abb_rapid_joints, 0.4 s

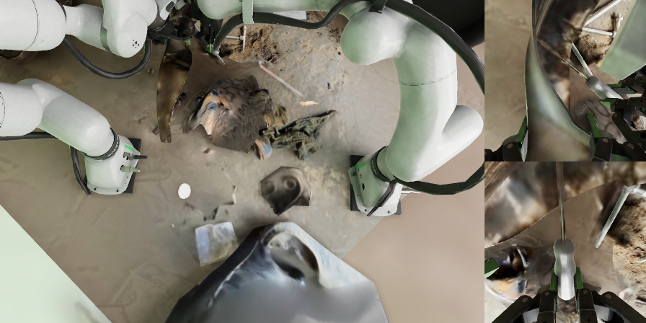R joints 38 47 26 -71 -9 112 0, 383 151 151, -18 6 -98, 87 -46 -19, 22. L joints -26 -24 -9 -167 -15 164 -26, 357 252 190, 29 -22 -93, 9 -96 25, 67. Camera -282 -4 1041, 27 1 -96, 8 -100 1
T_ROB_R: MoveAbsJ [37.9,47.4,26.0,-71.2,-8.8,112.2,0.1], vmax, fine, tool0;
T_ROB_R: g_MoveTo 22.1;
T_ROB_L: MoveAbsJ [-25.8,-24.0,-8.8,-167.1,-15.5,164.1,-25.6], vmax, fine, tool0;
T_ROB_L: g_MoveTo 67.1;

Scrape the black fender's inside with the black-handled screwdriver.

T_ROB_R: MoveAbsJ [34.8,50.5,30.0,-69.1,-4.8,109.9,-9.0], vmax, fine, tool0;
T_ROB_R: g_MoveTo 0.0;
T_ROB_L: MoveAbsJ [-25.8,-24.0,-8.7,-167.1,-15.5,164.1,-25.5], vmax, fine, tool0;
T_ROB_L: g_MoveTo 28.1;
